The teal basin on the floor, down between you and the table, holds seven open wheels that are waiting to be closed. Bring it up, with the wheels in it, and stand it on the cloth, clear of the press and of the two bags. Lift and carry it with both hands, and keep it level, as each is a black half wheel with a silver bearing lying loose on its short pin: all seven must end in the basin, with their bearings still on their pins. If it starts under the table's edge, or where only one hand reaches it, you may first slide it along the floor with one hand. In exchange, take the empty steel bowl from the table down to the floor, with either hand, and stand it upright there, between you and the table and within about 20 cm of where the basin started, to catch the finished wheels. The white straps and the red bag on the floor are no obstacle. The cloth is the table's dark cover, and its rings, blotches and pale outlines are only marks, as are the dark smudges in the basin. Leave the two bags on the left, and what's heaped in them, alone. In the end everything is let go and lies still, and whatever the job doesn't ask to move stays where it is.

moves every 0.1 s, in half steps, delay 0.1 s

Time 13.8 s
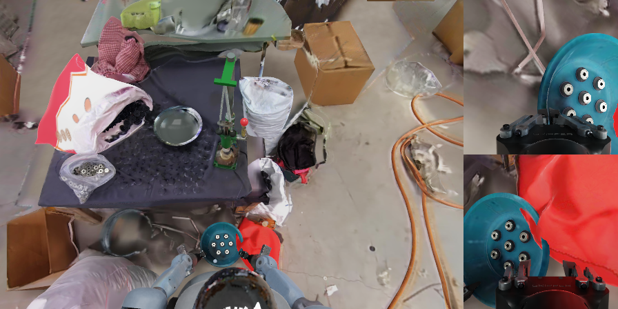C562 R521895301468591528583541463051e579763224 L468907304531591529582459541004e428763235

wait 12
R498508502
R493516505
R488530510
R483542516
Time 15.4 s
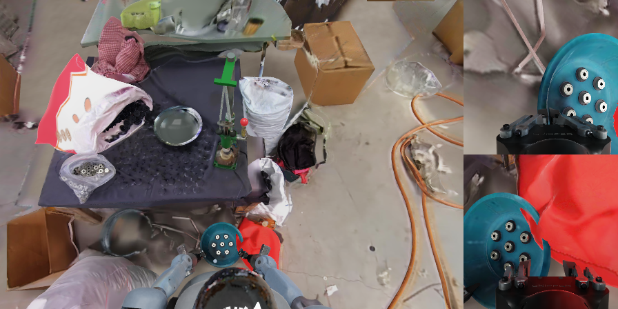C562 R520897302468590528583541463051e576763226 L468907304531591528582459540004e428763235

R485548516
R488550514
R494540509498502498479
R499530504496502497479
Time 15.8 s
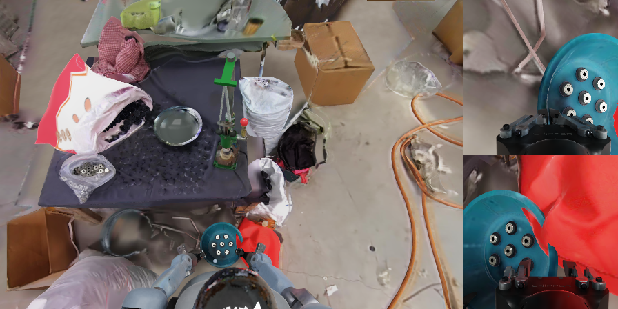C562 R516905305467590529583542463048e568765235 L468907304531591528582459540004e428763235

R504516499498500500460e494498523
R504506499500500500466e504498513
R507502497500500498478
R504502499
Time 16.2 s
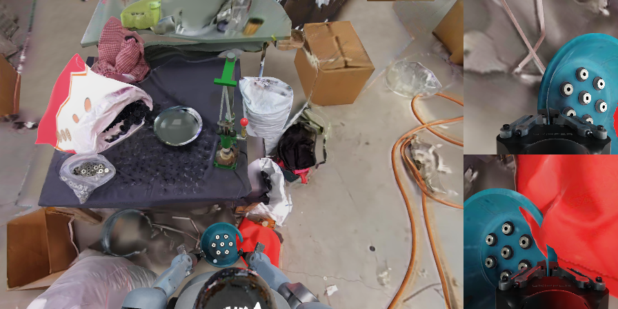C562 R515908306468590528583541462004e565764239 L468907304531591528582459540004e428763235

hold
R504500499
hold
hold
hold
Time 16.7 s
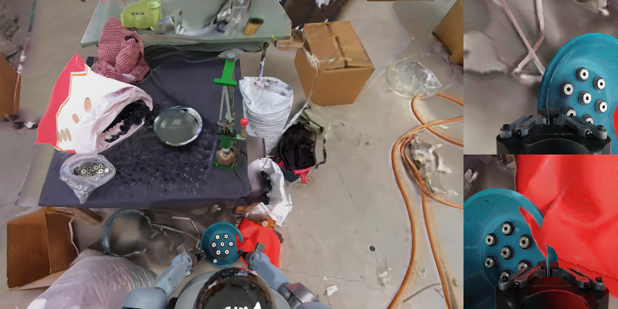C562 R515908306468590528583541462004e566764239 L468907304531591528582459540004e428763235

hold
R502492498 L498490500
R500482498 L498482502
R496458499 L496458501
R496438501 L493438503
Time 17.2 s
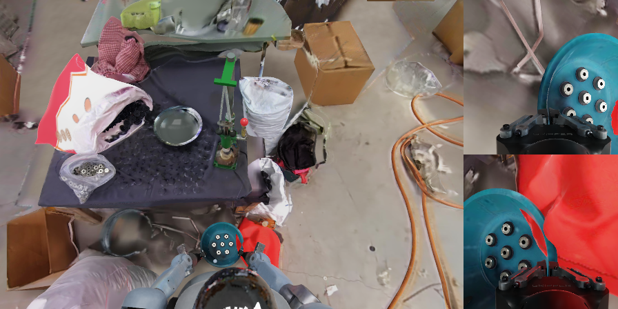C562 R516905305468591528583541462004e568764236 L469904304531591528582459540004e426762232

R491410505 L491410505
R491392507 L491392507
R489382506 L491380509
R491378507e551482457 L491378509
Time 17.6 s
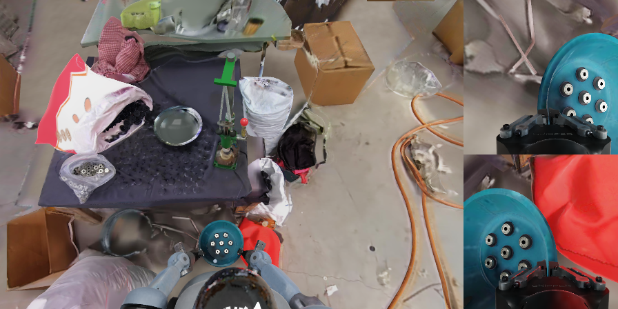C562 R514888305468591527583540462004e579762226 L468887303531591527582460541004e417758221

R489378504e544482462 L489378504
R489378504 L489378504
R488380500502498502497 L486378500e443452465
R488380498 L486378498e438448472
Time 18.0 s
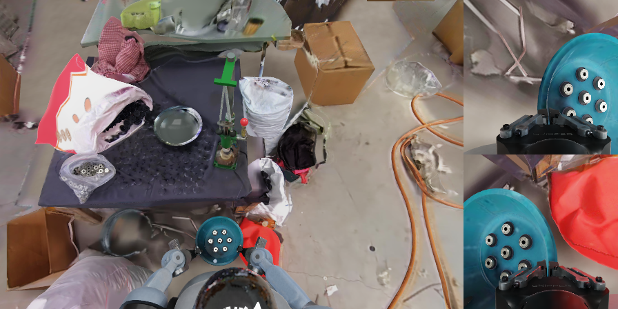C562 R513865304468591527583540462004e587759218 L466864302531591527582459541004e408750211

R487380494 L485378494
R487380492502498500497 L485378492504498501496
R489380492 L485380490
R489380492502496500497 L485380492e446440483
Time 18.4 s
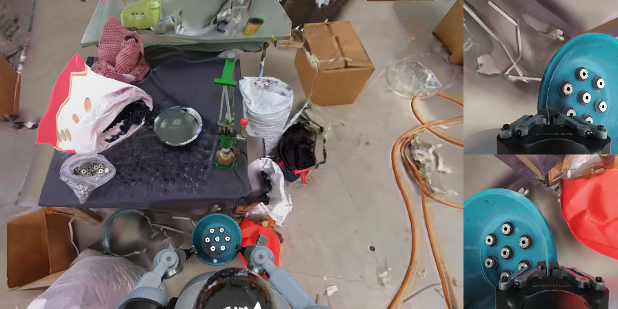C562 R510842302468591527583541462004e591757214 L463841300531591528581459542004e397740206

R489380494 L486378496e442438495
R490380498 L486378498
R492380501 L488378500504498501496
R493380505 L489378504
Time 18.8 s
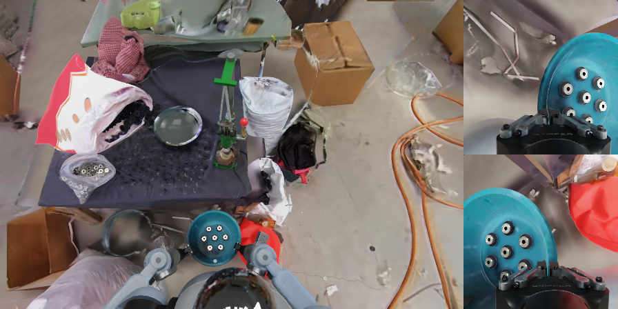C562 R507816299467591526584541463004e592756214 L461815297531591528581459542004e387728204

R494378511e506504550 L488376510e462452508
R494378513504498499497e511504571 L490376513e461454514
R488382524504496499497 L482382524504498503496
R482388536504496499497 L477386533
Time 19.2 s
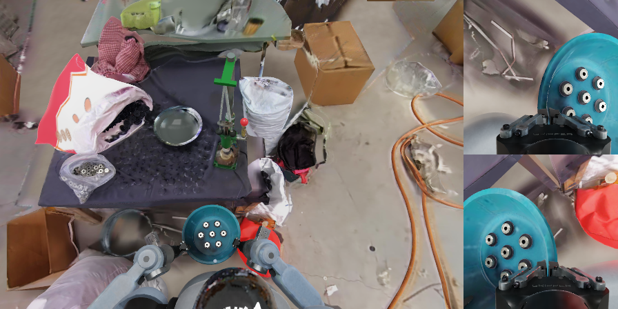C562 R506796300467591525583541463004e594755226 L459795297531591528580459543004e381720205

R471408566507492497497e573398730 L464406559506496501496
R460428589509492497497 L453428580506494501496
R451460604504492499497 L443460594506494501496e463470569
R446482609502494498497e457462609 L438480602504494501496e462462575
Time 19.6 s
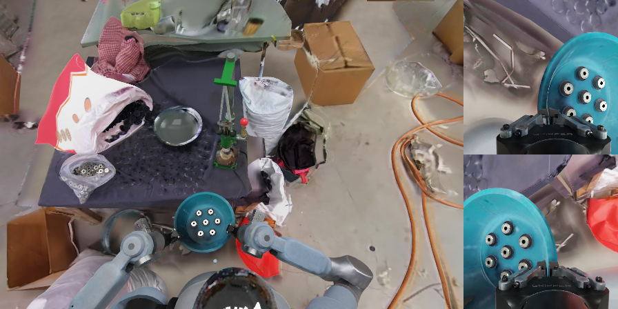C562 R499779312466591525585541467004e604741264 L452779307530591529579459545004e376717213

R442498610500494498497e454460600 L434494601502492502496
R444500613502494498497 L435498603502492502496
R446504611502494498497 L438500602502492502496
R444504611500494500497e446458575 L436502601502492500496
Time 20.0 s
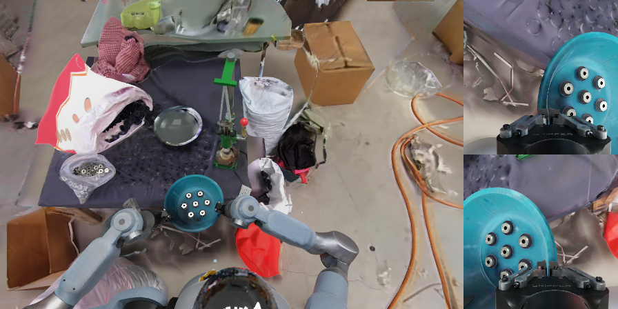C562 R487778333465591524586541471004e593735282 L441777326529591531577459548004e370711227

R444504611500494500496e445446576 L436502601502492500496
R446502611502494498496 L438500602500492500496
R446502609500494498497 L438498600500492502496
R446502609500494498496e428444562 L438498600502492502496
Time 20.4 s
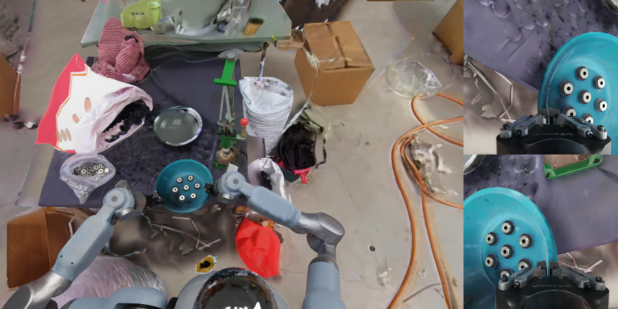C562 R475779354463590522588541476004e581727295 L430778345527591533575459552004e369708240

R455508594e439442553 L446504587502492500496
R465512582500498498496 L456512574502494498496
R480524548 L472524546
R494532525 L484530524e506506515
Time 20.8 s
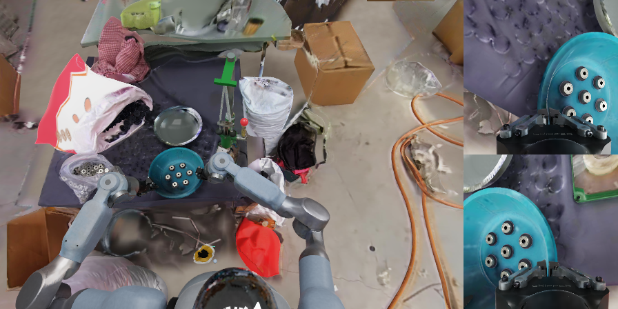C562 R466780370463590521588541478004e569719304 L421780360526590534573459554004e371714249

R501530508e499490506 L493528507e499494508
R500524502e503488505 L491520503
R503512505 L495510503
R503508505 L495506503
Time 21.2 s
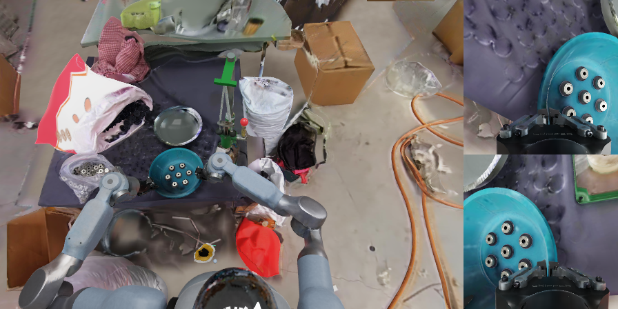C562 R465785372463590521588541478004e567717305 L420785361526590534573459554004e372715250

R503506505 L497504504
R504504503 L497502504e495490505
R504502503 L495500503e495488505
L496498501
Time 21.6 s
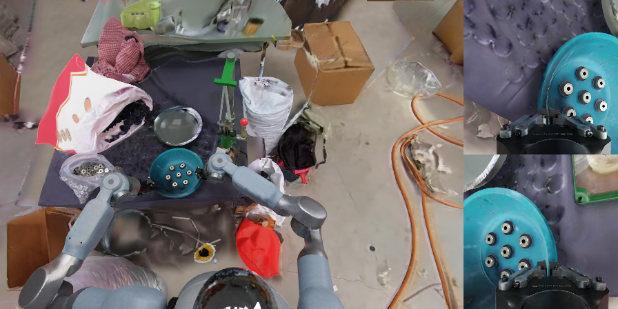C562 R465786372463591521588541478004e567717305 L420785362526590534573458554004e372714250

L496500501
L496498501
L496498501
L496498501
R504500503502498498540 L496498501500498502540
R504498501502498498540 L496498501500498502540
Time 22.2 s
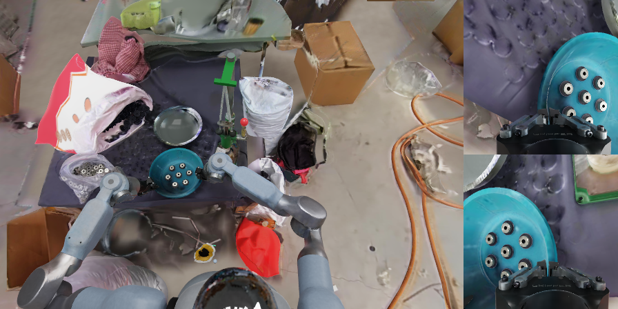C562 R465786372463591521589541478007e567717305 L419785362526590534573459555007e371713250

R503488496500500502539 L499488496500500500538
R499476492500500502519 L500482490498502498519
R510450487500500502507 L493462491500500500507e483458495
R517430482 L489450494e482452497
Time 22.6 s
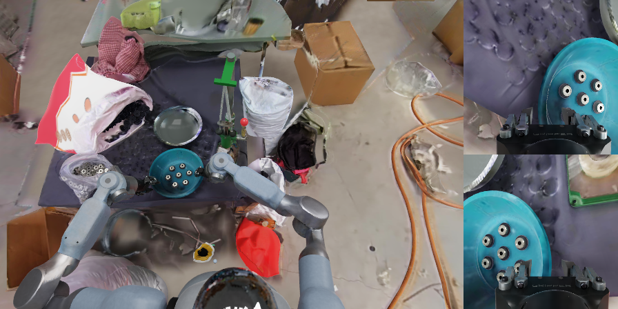C562 R468785372465591521589540478048e570717305 L418782362525590535572458555048e371711250

R543428470 L493452533500496498500
R562438453 L499462573503492496500
R582458440 L508470606503488494500
R586470432 L506474618503488494500
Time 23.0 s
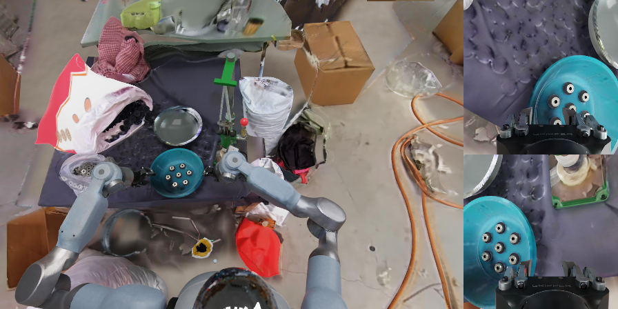C562 R481773366465591522589540477049e583714302 L415773370524590536570458558048e373712257

R590480427 L508480627505488493500
R590480427 L503488626505486495500
R588480429 L503504622503484494500e554504595
R590480431 L503514620503482492500e554492592
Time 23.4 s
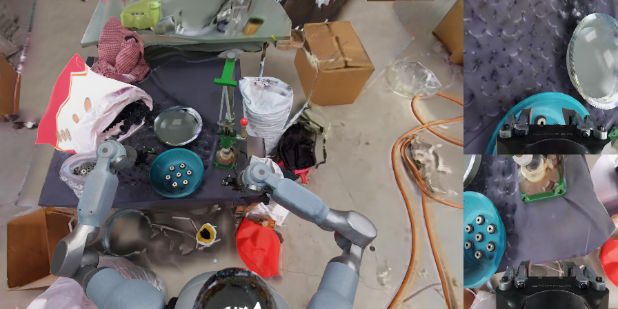C562 R501770353465591522589540477049e604714291 L416770395524588542563453562048e384720275

R574482439 L498526605501482494500
R561484447 L502532593501484494500
R534488461 L502526563501490496500
R520490475 L502518539501494496500
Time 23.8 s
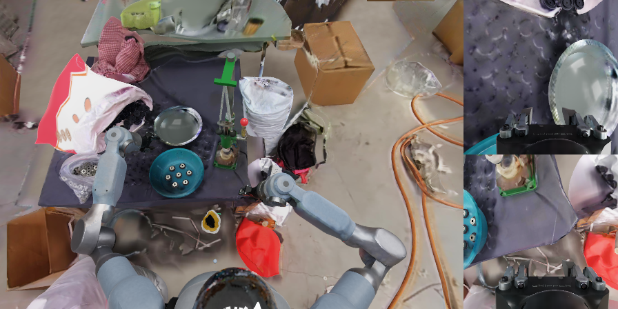C562 R518768343465591522589540477049e619711278 L415774415522586546554449568048e394719290

R500494486 L501510516e504488513
R495496493 L505506505e497490506
R491496494
R491496494
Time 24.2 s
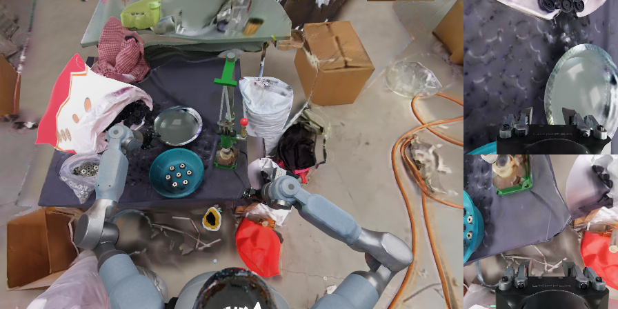C562 R520767341465591522589540478049e621710275 L415776419523585547552448568048e396718293

R492496497 L504500499
R494498497 L504500499
R496498499
hold
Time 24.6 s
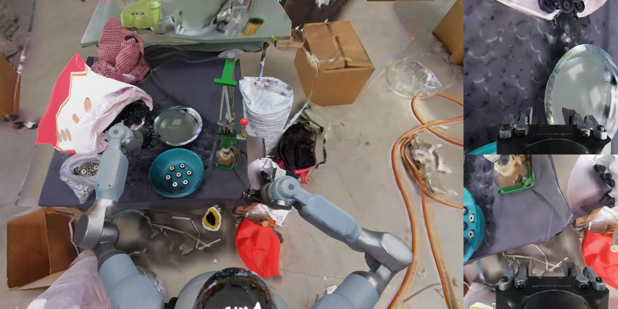C562 R520767341464591521589541478049e621710275 L415776419522585547552449569048e396718293

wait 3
L505510507
L508522511
L513542520
L516556525
L515548521498500500481
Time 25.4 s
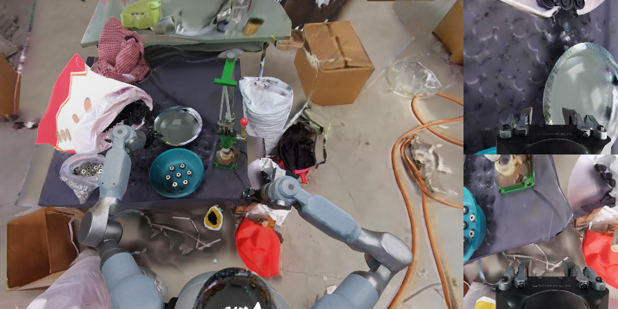C562 R519767341463591521589541478049e621710275 L417781422522585548552448568048e399718295

L510536514498500500481e513490518
L501516508500500500460e502488510
L494508501500500502466
L494502499500500502478
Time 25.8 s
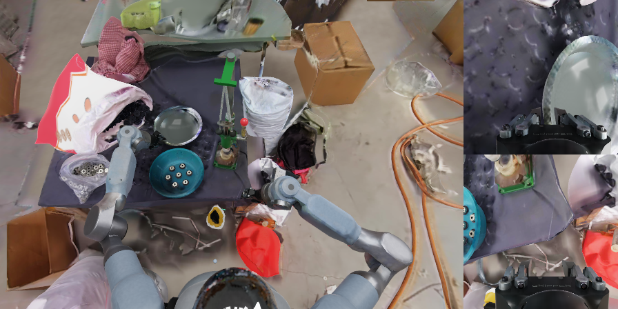C562 R519767341463591521589541478049e621710275 L419786424523585547552449568012e402718299

L496502499500500500488
L496500501500500500488
L498500502500500500488
L498500500
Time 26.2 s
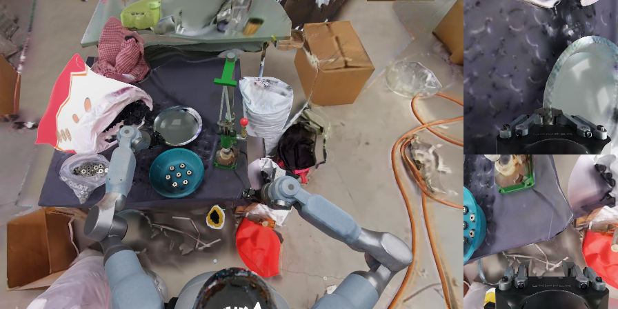C562 R519767341463591521589541478049e621710275 L419786424523585547552449568012e402718299

hold
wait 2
L500486502
L500472502
L501438506
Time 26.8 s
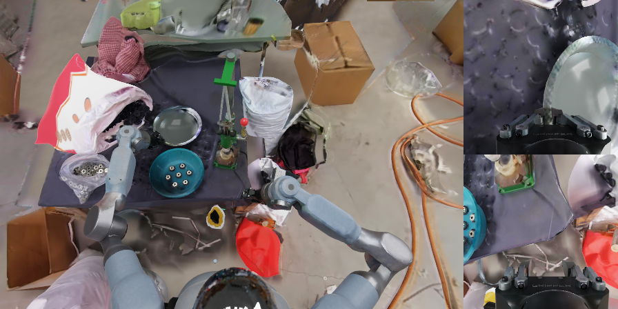C562 R519767341463591521589541478049e621710275 L418786424522586546553450569012e402717299

L504406513
L506390503
L506390487504498499490
L501422439504496499490
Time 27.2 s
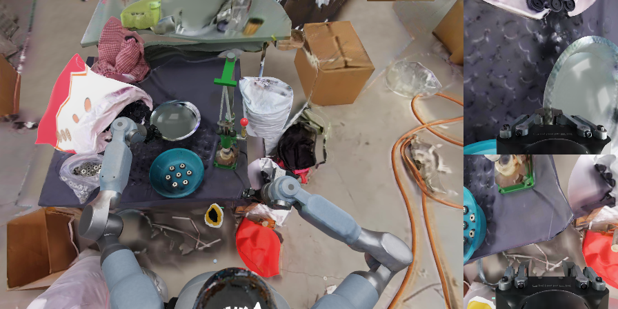C562 R519767341463591521589541478049e621710275 L418771423522586546552450570012e398714297

L505448402504496499490e417506410
L501484366500498502490e411506385
L506494359500498502490
L508500356502498500490
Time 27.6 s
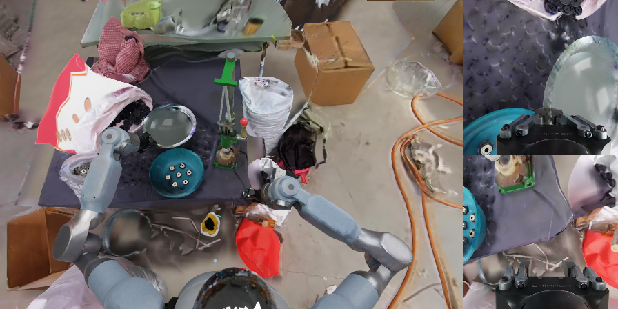C562 R519767341463591521589541478049e621710275 L416762403520586548548449572012e383713280

L505500355502498500490
L505502353500498502490e437446371
L503504353500498502490e445406374
L507504353500498500490
